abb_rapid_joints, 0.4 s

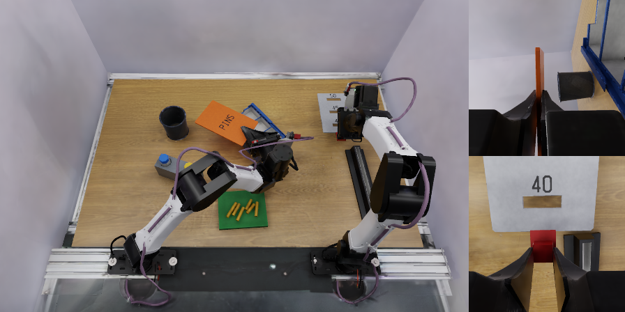R joints -6 98 70 -29 -1 -4, 403 -339 97, 55 -2 -84, -2 -100 1, 22. L joints -58 138 84 50 -79 91, 404 -11 126, 93 35 -2, -5 8 -100, 4. Camera -172 17 979, 49 1 -87, 0 -100 -1
T_ROB_R: MoveAbsJ [-5.6,97.6,69.8,-28.6,-1.3,-4.5], vmax, fine, tool0;
T_ROB_R: g_MoveTo 22.0;
T_ROB_L: MoveAbsJ [-57.7,138.4,83.9,50.4,-78.8,90.6], vmax, fine, tool0;
T_ROB_L: g_MoveTo 4.0;

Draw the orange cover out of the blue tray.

T_ROB_R: MoveAbsJ [13.6,72.0,48.2,-31.1,-5.2,-18.7], vmax, fine, tool0;
T_ROB_R: g_MoveTo 0.5;
T_ROB_L: MoveAbsJ [-41.7,129.1,78.4,49.6,-78.9,91.0], vmax, fine, tool0;
T_ROB_L: g_MoveTo 0.0;
